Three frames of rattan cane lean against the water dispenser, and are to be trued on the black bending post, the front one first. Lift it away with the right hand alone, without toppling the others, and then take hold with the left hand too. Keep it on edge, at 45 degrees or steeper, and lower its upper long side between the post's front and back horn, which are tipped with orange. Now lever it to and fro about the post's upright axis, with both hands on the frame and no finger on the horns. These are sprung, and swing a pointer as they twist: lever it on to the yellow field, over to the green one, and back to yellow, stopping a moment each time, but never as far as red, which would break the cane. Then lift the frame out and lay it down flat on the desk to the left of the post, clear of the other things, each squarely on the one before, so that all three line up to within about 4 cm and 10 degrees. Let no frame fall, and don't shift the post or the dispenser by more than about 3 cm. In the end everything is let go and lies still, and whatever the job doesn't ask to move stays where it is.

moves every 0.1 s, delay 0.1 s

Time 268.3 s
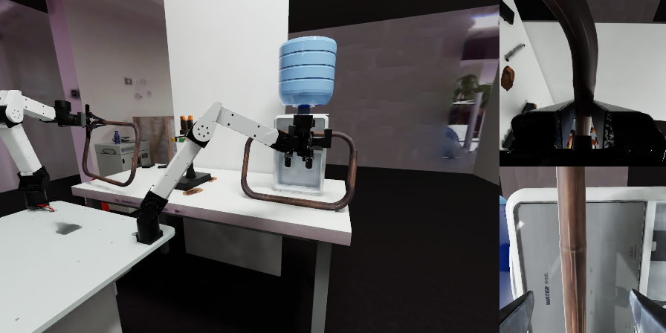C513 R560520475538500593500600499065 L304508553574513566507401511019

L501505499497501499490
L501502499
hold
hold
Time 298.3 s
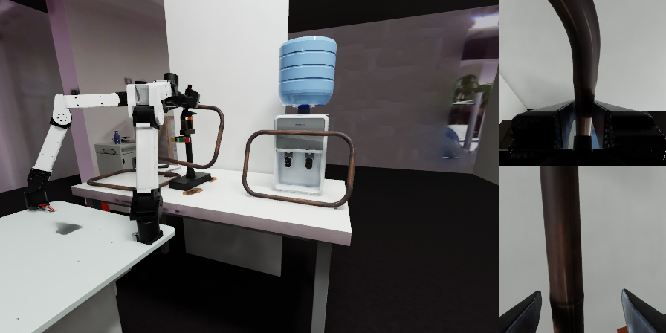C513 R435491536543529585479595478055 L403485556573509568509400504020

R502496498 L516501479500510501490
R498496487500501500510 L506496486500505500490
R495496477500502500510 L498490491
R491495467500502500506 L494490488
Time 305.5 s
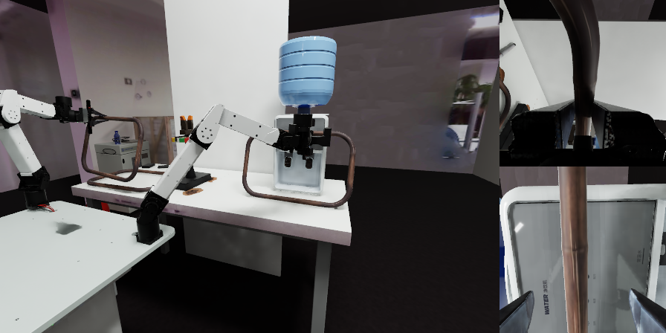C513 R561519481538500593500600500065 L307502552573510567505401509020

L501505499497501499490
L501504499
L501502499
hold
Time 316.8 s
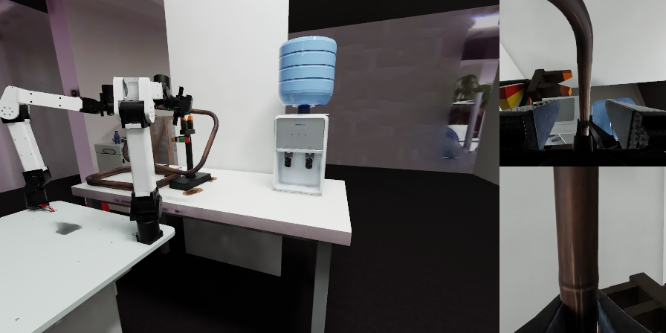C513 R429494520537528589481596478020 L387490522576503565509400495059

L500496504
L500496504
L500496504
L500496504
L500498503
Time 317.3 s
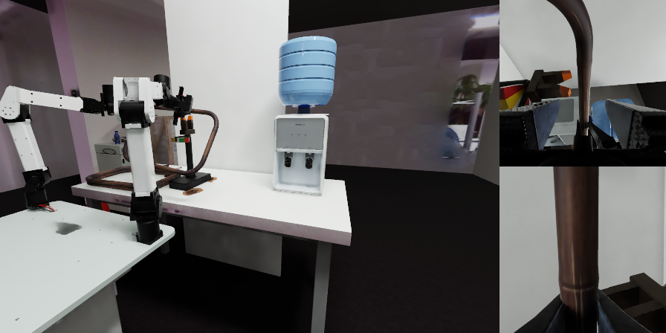C513 R429494520537528589481596478020 L387490523575503566508400495059

L500499502
hold
hold
hold
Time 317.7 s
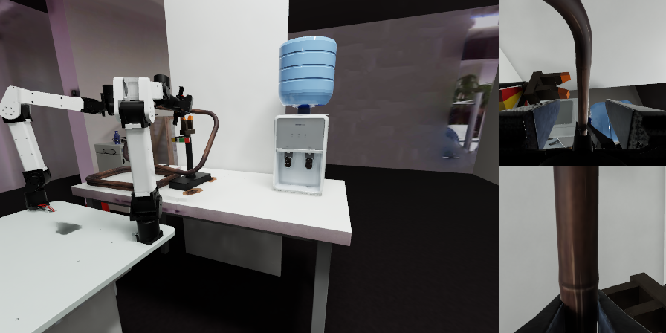C513 R429494520537528589481596478020 L388489523574502567507400495059

L512500510498500500496
L523500519496500501500
L520504515497501503500
L516505512498501503500
L518501513
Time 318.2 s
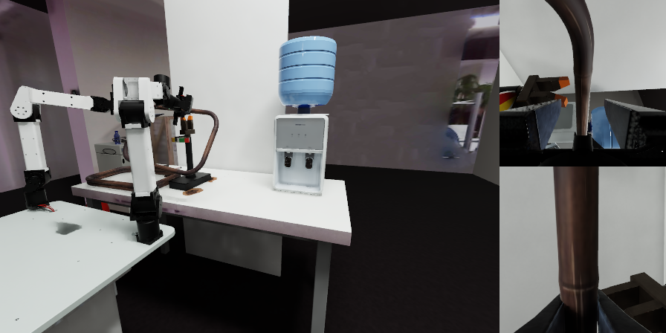C513 R429494520537528589481596478020 L394489529574504568508400497056

L516502513
L513504509
L507502503499501500460
L503501500499501500460
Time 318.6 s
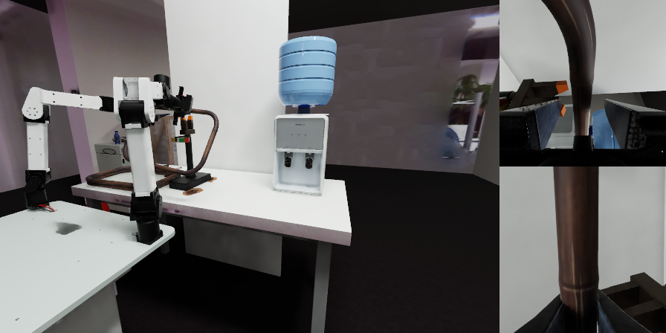C513 R429494520537528589481596478020 L399489534573505568508400498049

L501501499500501500460
L501500499500501500477
L500499499500501500480
L500499499500501500480
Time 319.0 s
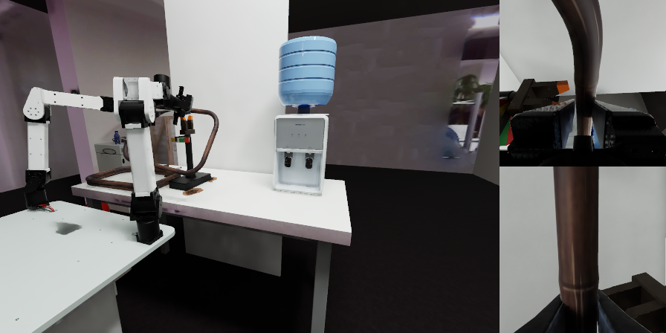C513 R430494520537527589480596479020 L399490534573505568508400498021

L501500499500501500480
R502503507498499500490 L504501505499502501490
R504505514496498500490 L508503511498503502490
R508507525496498500490 L513505521497502502490
R511507530496499501490 L515505527496501502490
R512507533497499501490 L515504530497500500490
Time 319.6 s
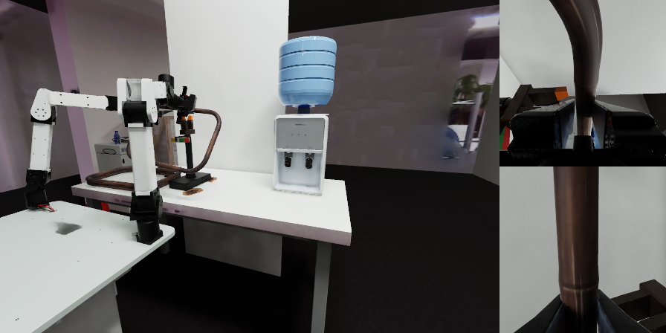C513 R433494527537529588480595477020 L403490541574507567509400500021

R514506533499500501490 L514502530498499499490
R508517521498500501490 L509513518
R502527508497500502490 L504524505497500500490
R500532502497500502490 L502527499
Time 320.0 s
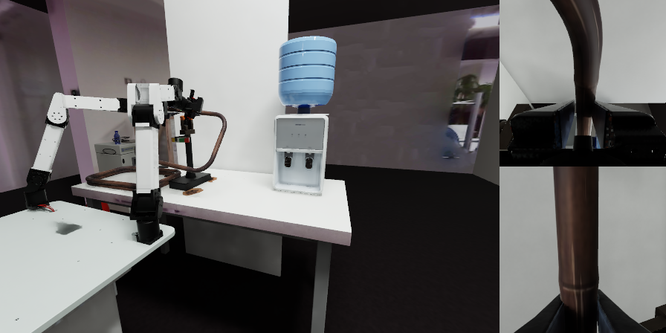C513 R437498537536532587479594474020 L406494550573510567510401503021

R500531501 L502527498498501500490
R503531498498502501490 L504526494498504500490
R506532495497505501490 L506527491498506501490
R504523490497511501490 L508518492499513501490
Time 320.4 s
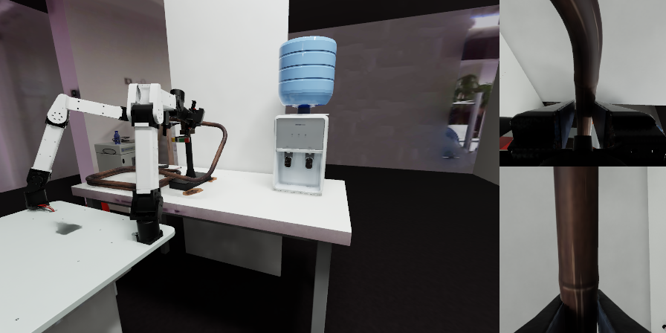C513 R437511536537536586477593471020 L407506550574513566512401507021

R501517487497516501490 L509512495499518502490
R501510485498521501490 L509504497500522501490
R499508485498522501490 L509502498500522501490
R498507484498522500490 L509501498500522501490
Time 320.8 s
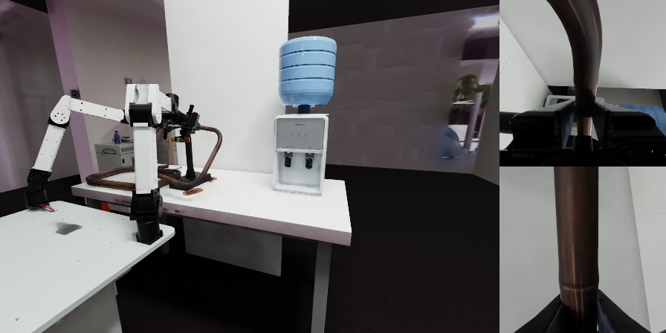C513 R435515531554538575470592474020 L409510551586515548515401506021

R497507484498521500490 L509501497501522501490
R497507483497521499490 L510502497500521501490
R498508482496520499490 L510502497500520501490
R500508485496515499490 L508502495500514501490
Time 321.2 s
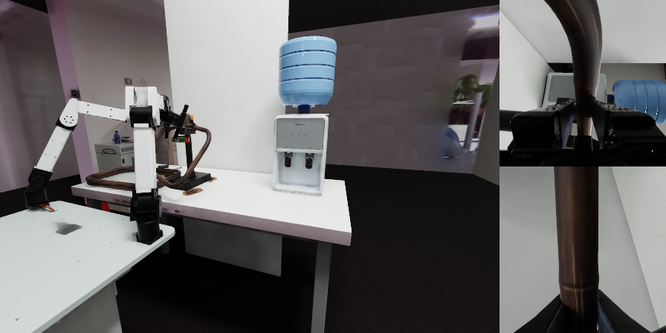C513 R433515528568539563465592481020 L411510553595516528516401503021

R501506490497511498490 L506500497500509500490
R500504493498508498490 L506499498501507500490
R500502495499508498490 L506499499501506499490
R499501497499507498490 L505498501501504499490
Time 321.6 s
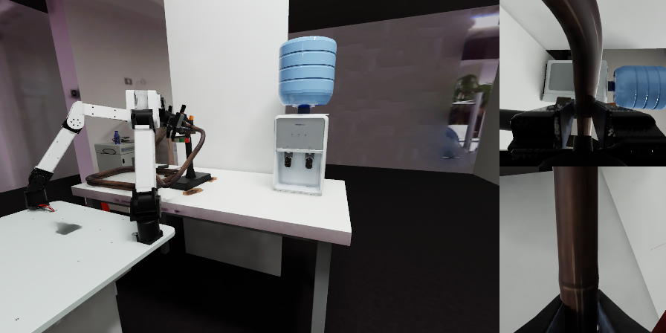C513 R431515526573539555463591484020 L412510553597517517517401501021

R497500499500507498490 L506496503501504499490
R496499500501506498490 L506496504502503499490
R497499501502504499490 L505496504503500498490
R497500502 L504495503503498498490
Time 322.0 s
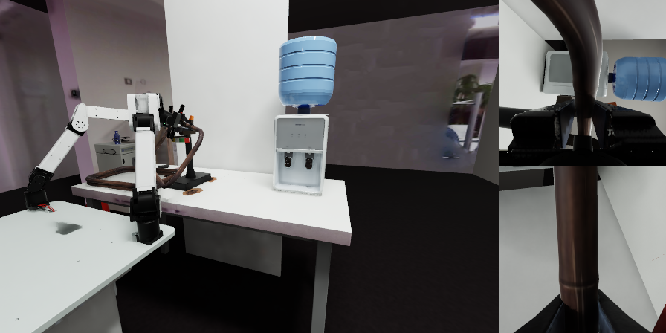C513 R431514526578539549463592486020 L413511553598517508517401501020

R498500502 L504495503503497498490
R498500502 L504495503503497498490
R497500502 L504495503503497498490
R497500502 L504495503503497498490
R498500502 L504495503503497498490
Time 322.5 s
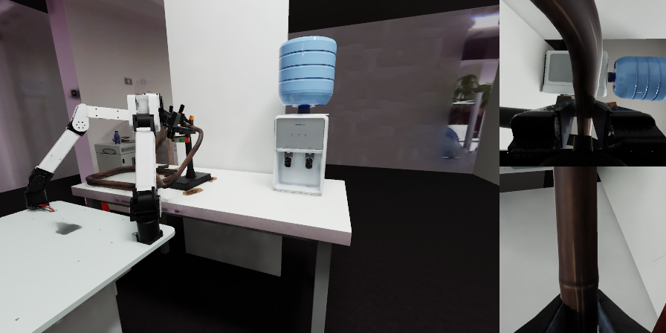C513 R431514526578539549463592486020 L413511553598517508517401501020

R498500502 L504495503503497498490
R498500502 L504495503503497498490
R498500502 L504495503503497498490
R498500502 L504495503503497498490
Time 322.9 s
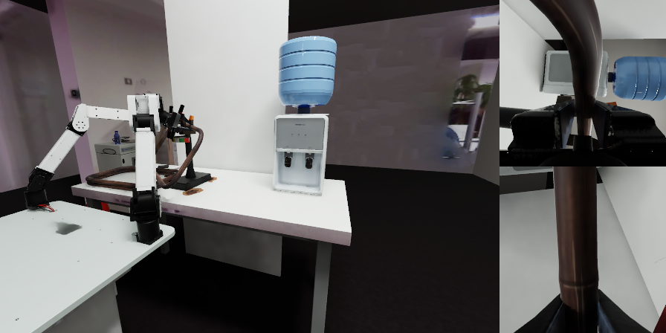C513 R431514526579538548464592487020 L413511553598517508517401501020

R498500502 L504495503503497498490
R498500501 L504495503503497498490
R497498508502493501490 L502493507503491498490
R496496515502487502490 L500491511503485497490
R498496517500481503490 L497492511502478498490
R498497517500477503490 L495492511503475498490
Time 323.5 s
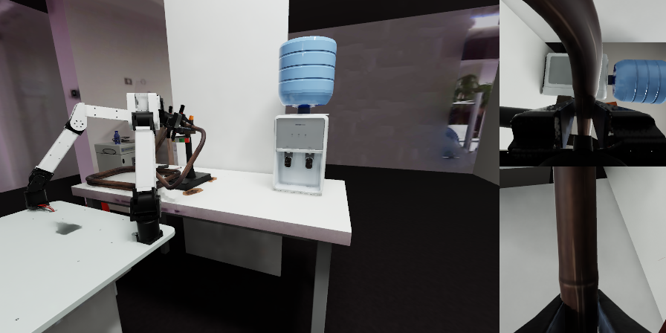C513 R432514527576536554467593484020 L412511553597517515517401503020

R498498517500475503490 L493493511503472498490
R497498517499474503490 L492493510502471498490
R497498517498472502490 L490494509502471498490
R495499517498471502490 L489495508501472498490
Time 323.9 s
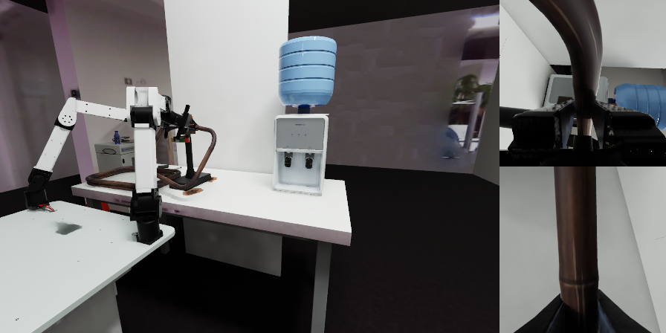C513 R435515531561538570469592477020 L410511551590519540517402508020

R493499516498471501490 L488496506501473498490
R492499514497472501490 L486497505501473498490
R490500513497471501490 L485497504500474498490
R489501512497471501490 L485498503499475499490
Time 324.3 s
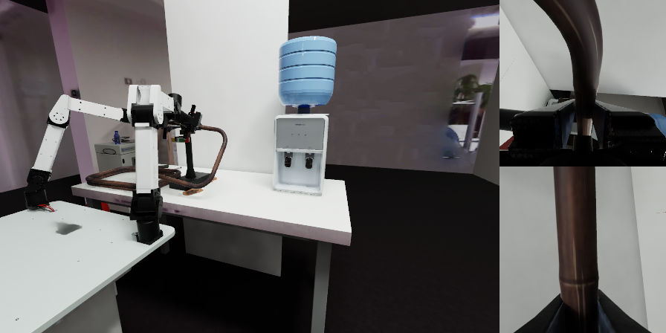C513 R438515536544539581475592470020 L408511550577518561515402511020

R488501511496471501490 L485499501499475500490
R488502511496471501490 L485500500499475500490
R487502511497471501490 L485501500499475500490
R487503511497472501490 L485501499499475500490
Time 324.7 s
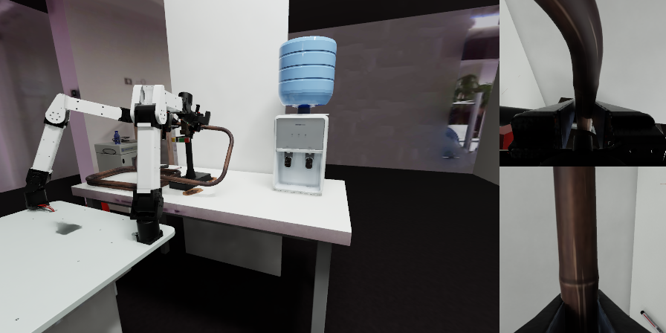C513 R438515541518541589484591461020 L406510546557519580511402516020

R486503510497472500490 L485502499498475501490
R486504509497473501490 L485503499498476501490
R486504505497479501490 L486503501499482501490
R488503503498485500490 L489502502499486501490
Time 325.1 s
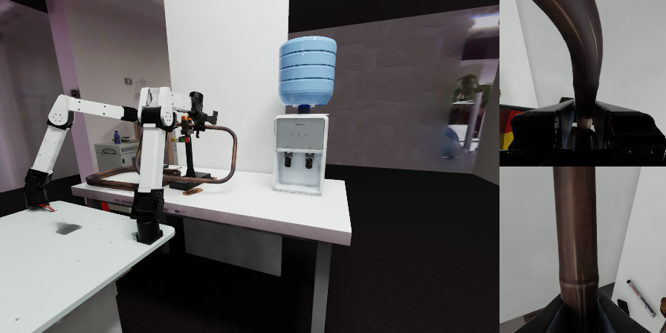C513 R438515545499543590492590457020 L405510544540520589508402519020

R490503503498487500490 L491501502500488501490
R491502504499487501490 L492500501500489501490
R493501504499488501490 L494498500500490500490
R494500505500489500490 L496498499500491500490
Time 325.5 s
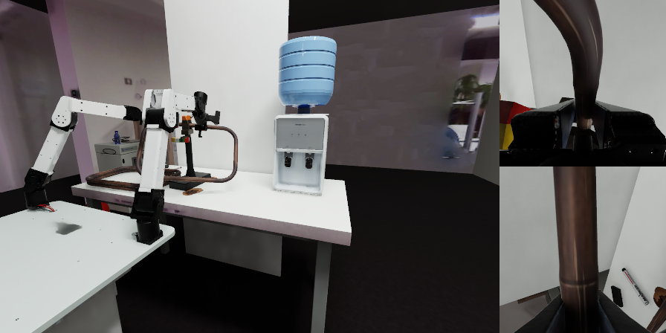C513 R438515547490544589496590456020 L405510542532521593506402520020

R495500503500492500490 L496498501501493499490
R495500501501494500490 L495498502501496499490
R496500500501496500490 L496498503
R496500500501496500490 L496498503
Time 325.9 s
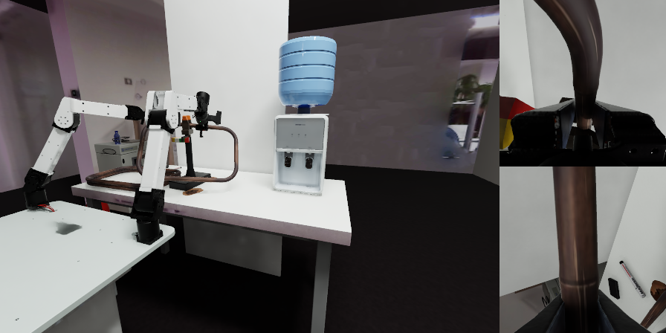C513 R437515547486544589497589455020 L405510542527521594506402520020

R496500500501496500490 L496498502
R496500500501496500490 L496498502
R496500500501496500490 L496498502
R496500500501496500490 L496498502
R496500500501496500490 L496498502
R496500500501496500490 L496498502
R496500500501496500490 L496498502
R496500500501496500490 L497499502
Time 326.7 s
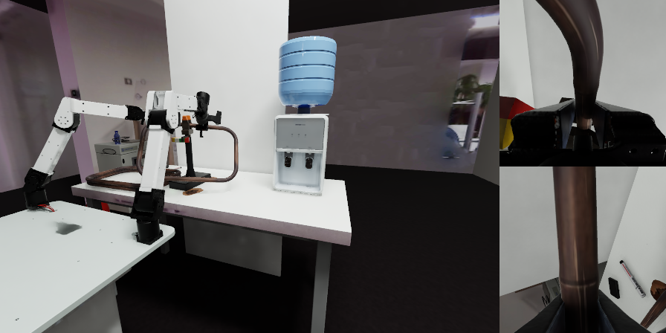C513 R437515547486544589497589455020 L405510542527521594505402520020

R496500500501496500490 L497499502
R496500500501496500490 L497499502
R496500500501496500490 L497499502
R496500500501496499490 L497499501
R496500500501496499490 L497499501
R496500500501496500490 L497499502
R496500500501496500490 L497499501
R496500500501496500490 L497499501
R496500500501496499490 L497499501
R496500500501496499490 L497499501
R496500500501496500490 L498499501
R496500500501496500490 L498499501
R496500500501496499490 L497499501
R500499498501503500490 L503499501500506500490
R505499496500510500490 L508498502500513500490
R507500492499516501490 L510498503500520501490
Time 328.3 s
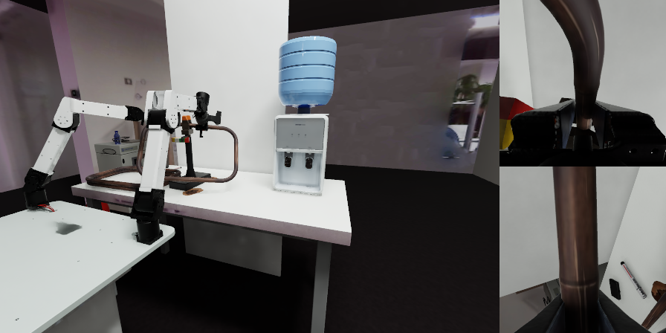C513 R438515547490544589495589455020 L405511543530520593505402520020

R507501489499519501490 L511498504500524502490
R506502486499522501490 L512498504500526503490
R506502484499523502490 L512499504500528503490
R505503483499522501490 L513500503500529503490
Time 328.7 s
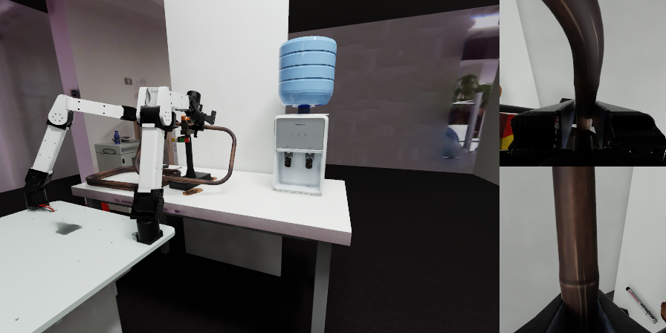C513 R438515542510545589485589456020 L405510545548522585510402520020

R504504482498522501490 L514500502500530502490
R502504481497522501490 L514501500500530502490
R502505479496522501490 L515501497499530502490
R501506477496522501490 L515502495499530502490
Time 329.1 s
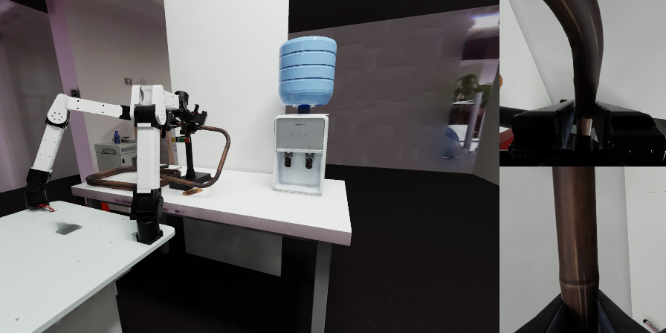C513 R437515537534545582472589463020 L406510549569524569517403517020

R502507475494523501490 L517503493499531502490
R502510474492524501490 L518506491499532502490
R500512473492523502490 L517508491498531503490
R500512472491523501490 L517509489498531503490
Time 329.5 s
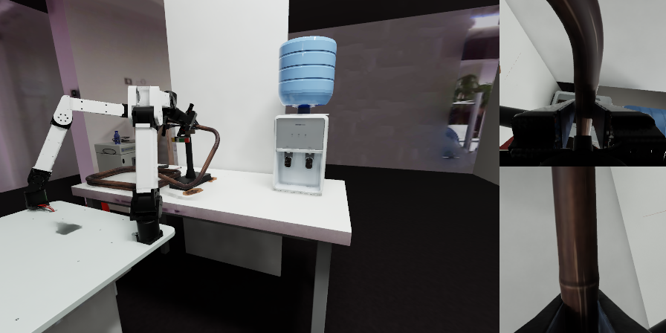C513 R434514532554546571462588472020 L408509552584526547522403514020

R501512472489521500490 L516510488497529502490
R503512475489516499490 L513510486498523502490
R503510481491511499490 L512508488499518501490
R503508485492508499490 L511507489499515500490
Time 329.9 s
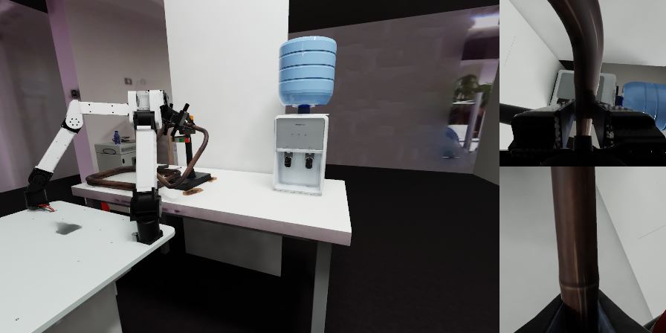C513 R431514528567548557455587480020 L410509554592528527526404509020

R502507488492506498490 L511505490499514499490
R501506490493505498490 L510504492499512499490
R500504493494504498490 L510503493500511499490
R499503495494503499490 L510502494500511498490
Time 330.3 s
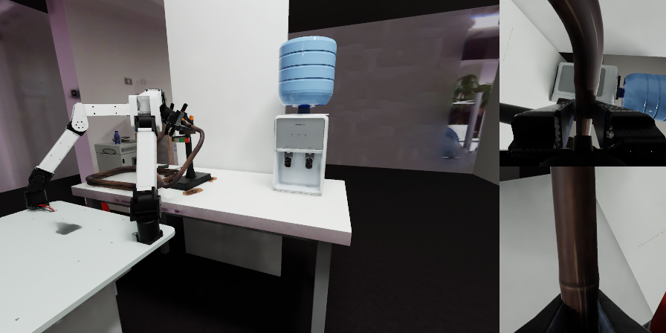C513 R430514527571548551453587484020 L412509554594529518528404508020

R499502496495502499490 L510501495501510498490
R500503497496501499490 L509501495502508498490
R500503498496499499490 L508501494502506498490
R501503498496499499490 L508501495502505497490
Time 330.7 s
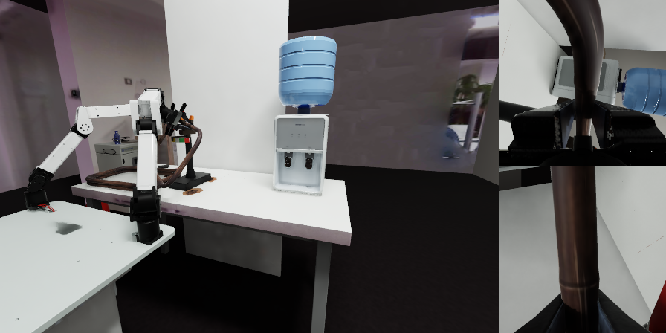C513 R430514526573549548453587485020 L412510555595529514528404508020

R501503498496499499490 L508501495502505497490
R501503498496499499490 L508500495502505497490
R501503498496499499490 L508500495502504497490
R501503498496499499490 L508500494502505497490
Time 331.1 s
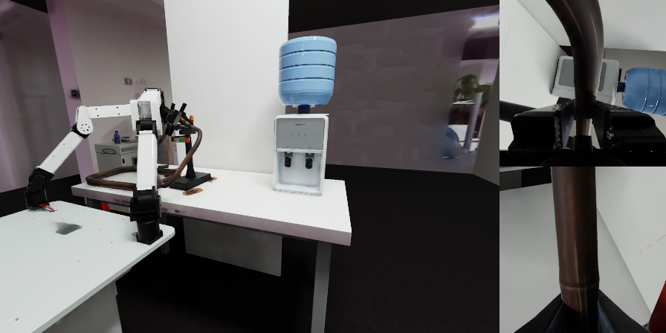C513 R430514526573549548453587484020 L412510555595529514528404508020

R501503498497499499490 L508501495502504498490
R501503498497499500490 L508500495503504498490
R500503498497499500490 L508501495503504498490
R500503498 L508501495502504498490
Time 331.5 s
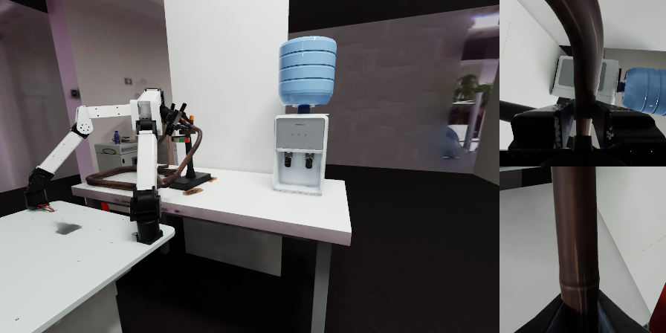C513 R430514526573549548453587484020 L412510555595529514528404508020

R501503498 L508501495503504498490
R501503498 L508501495503504498490
R500500505499493500490 L506498499503498497490
R499498513501487500490 L504496503504492496490
R500498515501482501490 L501497503503486496490
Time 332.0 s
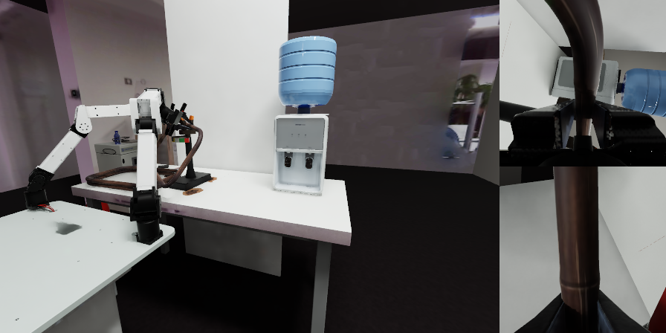C513 R430514527571548551455587481019 L412510554595528516527404509020

R501499515501480501490 L499497503503483497490
R502499516501478501490 L497498502503480497490
R502500516501477501490 L496498501503479497490
R504500515500478500490 L497499499503480498490
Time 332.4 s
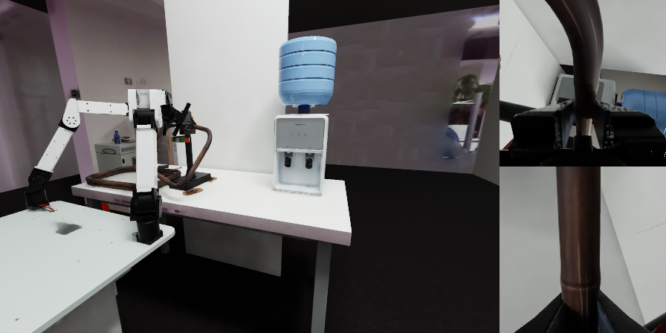C513 R433514530559549564461587471019 L409510553589528536524404515020

R505500513500479500490 L497499496503482498490
R505487510503484498490 L499487494506488497490
R505475507506488496490 L501475493509493496490
R503458503510494493490 L502458494513498494490
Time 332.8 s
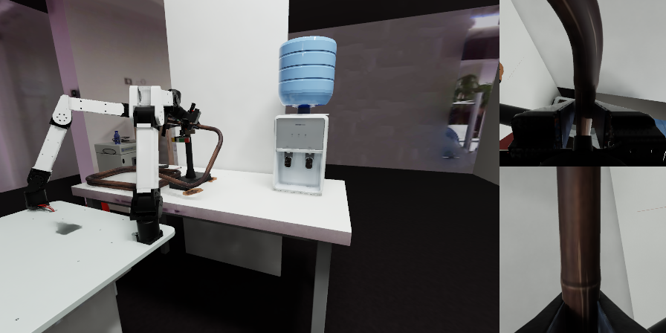C513 R436513534544548576469587463019 L407509552577527557520404519020

R503444501514497492490 L503442493516502492490
R504441498514500493490 L505438490516506491490
R506445496513502493490 L507441486515508492490
R507466495508503496537 L509461486510508495490
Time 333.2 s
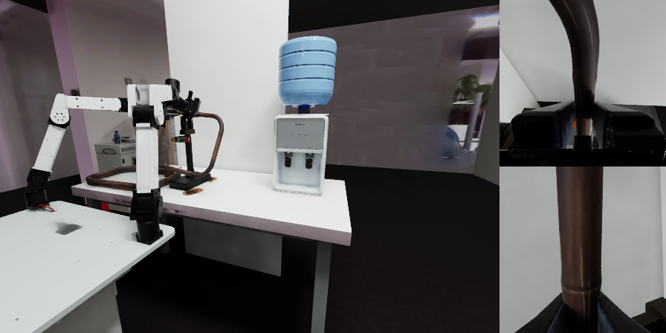C513 R434496536540533585478594474019 L405493553574512566512401505020

R507484495504504498537 L510480486506508497490
R507496495501504499529 L512492486504510499490
R507498496500504499509 L516494482503513500490
R507498497500503499500 L520494477503515500490
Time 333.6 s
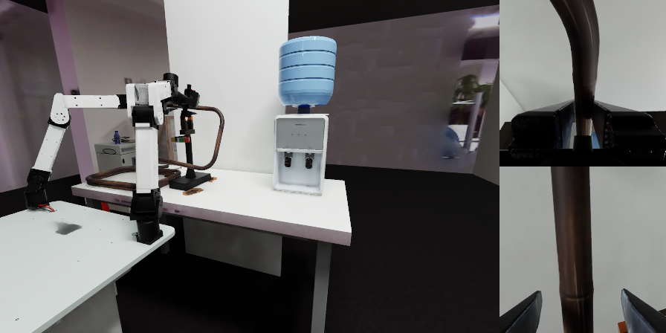C513 R434490536541528587479596479055 L402486556570507571509400501020

R507498497500503500500 L520494476503515500490
R505498497 L518495479502513499490
R501498488500503500510 L510491483502510499490
R497498479500503500510 L503486486502506498490
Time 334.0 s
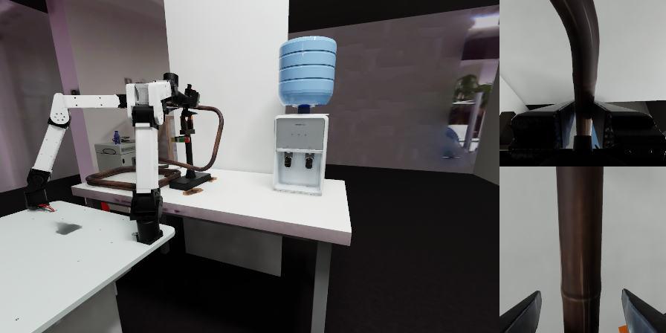C513 R435490535543528586480596479057 L406486552575506565509400499020

R492496469500502500506 L498489482501504498490
R489496466 L494491477501503499490
R492498473 L495493479501503499490
R492499474 L495497481500503499490
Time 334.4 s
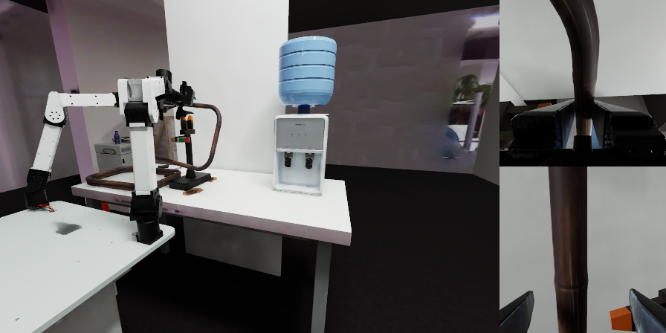C513 R433488523545527585480596480065 L405483547577505564508400498020

R489500470498501500500 L493499480
R488498469 L494499479500503500490
R488497468499499501500 L496496477500504499490
R487499467499497501500 L496496477500505498490
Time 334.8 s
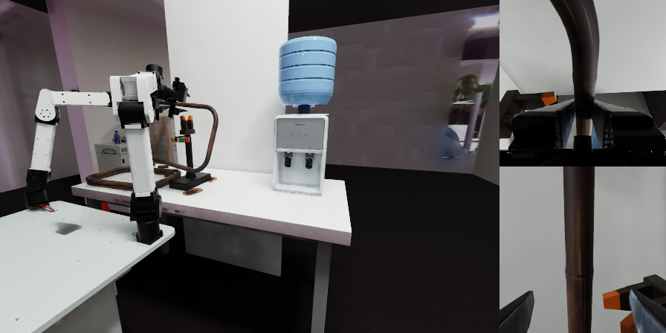C513 R428485510544527585480596480065 L402483540577505564509400498020

R488499471499497500500 L497497480500505499490
R503498472499498500500 L493498489500505498490
R515500472498498500500 L488499496500504498490
R516501477498498500500 L489498499500504498490
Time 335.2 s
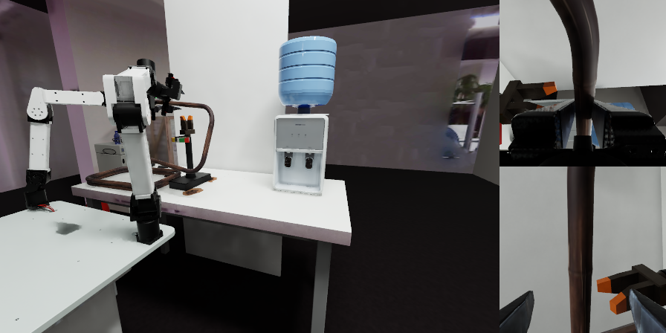C513 R428483499541527587480596480065 L399483537578505562508400497020

R518501480498497500500 L485499501500505498490
R522504481497497500500 L480500502499506498490
R521503483498497499500 L481501501499507499490
R521502482498496499500 L478501501499507498490
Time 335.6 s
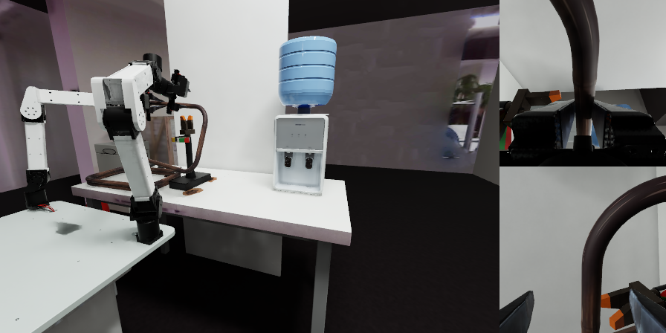C513 R437482490541527587480596479065 L391484540579504562507400498020

R523501481498496500500 L475503501499508498490
R519501483498496500500 L477503501499508499490
R518502486499498500500 L481502499500507499490
R521503487499501500500 L483503497500508499490
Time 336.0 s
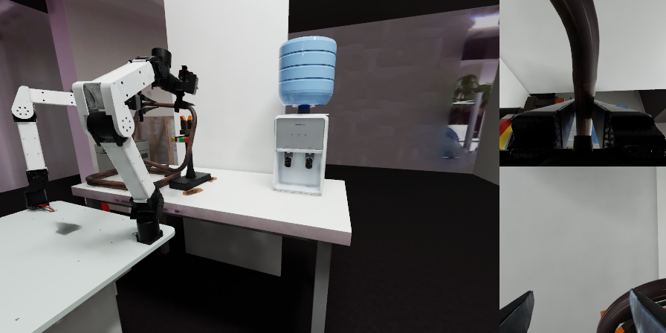C513 R448481481540527588480596479065 L380485543581503559506400498020

R524500485499503500500 L483504497499508499490
R524499484499503500500 L482504498499508499490
R513501492 L477505498499509499490
R502501499 L471507499499511499490
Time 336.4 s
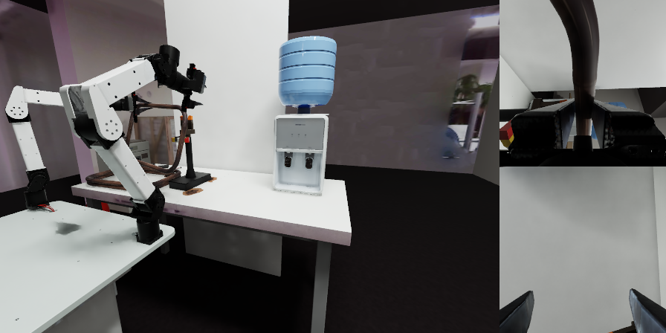C513 R457480475546527585479596481065 L371486545584503555505400498020

R498502503 L476506497499510499490
R499502503 L476507498499510499490
R499502503 L473509500499510500490
R499502503 L476509500498509500490
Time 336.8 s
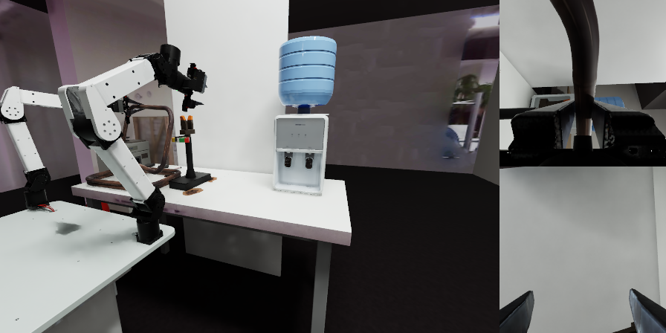C513 R457480475545527585479596480065 L360487547587501550503400497020

R499501502 L476509502498508500490
L474510503498509500490
L477511503498508501490
L477512505497507501490
